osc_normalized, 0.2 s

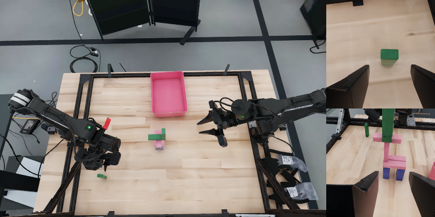R -39 -133 232, -10 88 -47, 99 11 0, 33. L -168 300 100, -55 7 -83, 13 99 0, 45. Camera -321 16 1036, 42 0 -91, -2 -100 -1

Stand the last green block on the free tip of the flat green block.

[0.000, 0.000, 0.000, 0.000, 0.000, 0.000, 0.19, -0.057, 0.011, -0.094, 0.010, 0.004, -0.030, -0.13]
